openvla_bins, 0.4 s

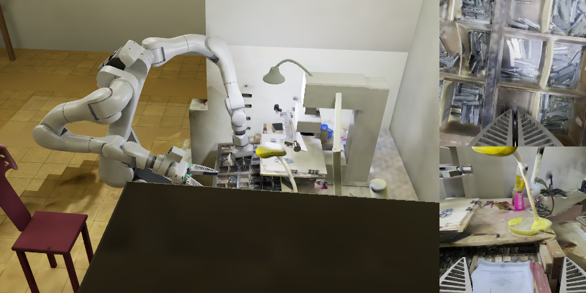R -26 143 1673, 93 34 12, -11 58 -81, 119. L 129 130 2191, 14 83 55, 99 -14 -3, 3. Camera 1217, 0 -83 -56

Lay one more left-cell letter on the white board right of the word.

128 128 128 128 128 128 253 127 124 126 128 128 128 0
